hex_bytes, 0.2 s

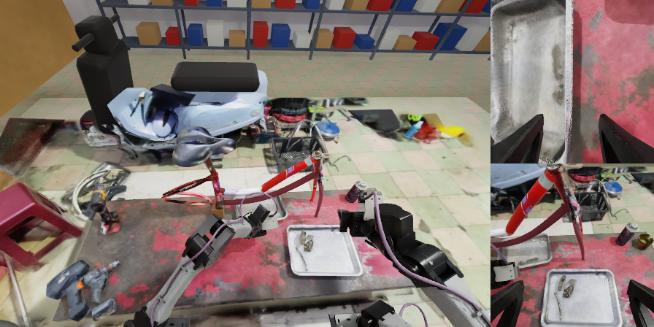R 370 603 331, 1 56 83, 100 -3 1, 90. L 102 993 469, 30 84 46, 23 40 -89, 48. Camera 1101, 2 75 66, 100 -3 0

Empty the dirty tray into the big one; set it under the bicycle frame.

done
